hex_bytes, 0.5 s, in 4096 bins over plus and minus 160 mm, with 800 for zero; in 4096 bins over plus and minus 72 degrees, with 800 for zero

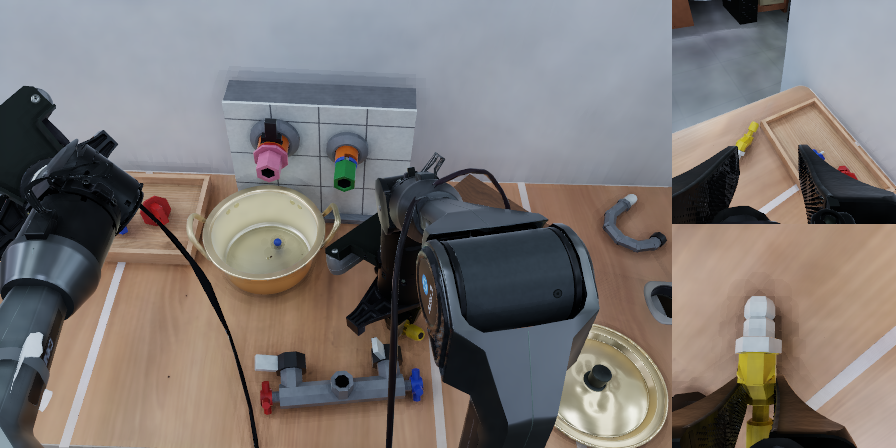R 83 680 404, 3 100 -4, 77 0 64, 20. L -318 463 425, -59 60 54, 56 -18 81, 42. Camera 702, 0 77 64, 100 0 0

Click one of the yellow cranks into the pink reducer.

7EA7F56C58078097FEFFF800800800800800800893
